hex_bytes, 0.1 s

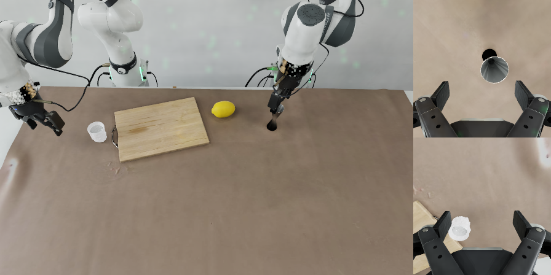R -493 718 536, -2 100 1, -96 -2 28, 88. L 261 730 663, -1 100 1, 64 0 77, 88. Camera 883, 1 81 58, 100 -1 0

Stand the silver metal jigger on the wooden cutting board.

80180480180080080000E8047FE7FD800800800000
